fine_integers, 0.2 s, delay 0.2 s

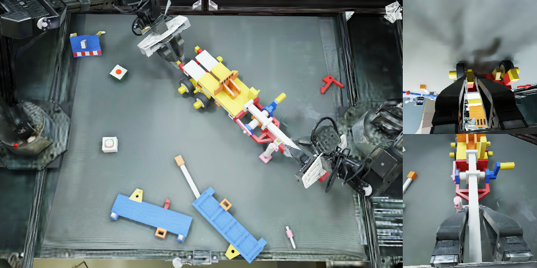R -51 -216 109, 61 61 -50, 70 -71 -1, 15. L 202 71 62, -38 -35 -86, 68 -73 0, 10. Camera -362 5 993, 35 0 -93, 1 -100 0
-5067,-21619,10872,-22548,-9164,-12866,1489,20248,7116,6196,26525,10503,-7349,1009

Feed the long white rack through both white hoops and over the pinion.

-4514,-21202,10888,-22578,-9394,-12786,0,20252,7119,6196,26529,10521,-7357,0
